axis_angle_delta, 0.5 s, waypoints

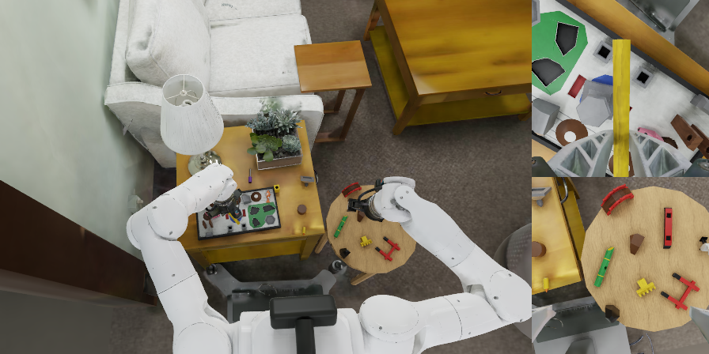R 350 -297 316, 20 -5 -98, -24 -97 0, 108. L 459 182 127, 0 0 -100, -61 79 0, 10. Camera 17 59 1433, 40 -2 -92, -7 -100 -1

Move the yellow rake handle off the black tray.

right position: 0.0 0.0 0.0; rotation: 0.18 -0.88 0.43 0.1
left position: -1.1 14.7 -3.9; rotation: 0.01 0.00 -1.00 28.6; gripper: 0.0
